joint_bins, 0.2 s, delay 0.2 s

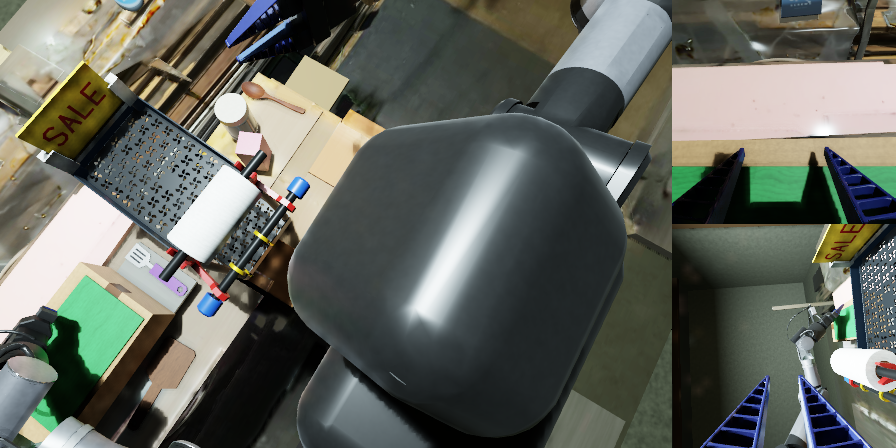R joints 13 -84 -33 -124 -158 40 -61, 360 -165 534, 51 85 -13, -10 -9 -99, 31. L joints -40 41 -4 -64 40 56 91, 601 385 158, 67 -1 -75, -4 -100 -2, 80. Camera 113 25 950, 10 -16 -98, -86 -51 0

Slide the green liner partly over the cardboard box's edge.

128 128 128 128 128 128 128 77 129 127 128 129 128 127 128 196
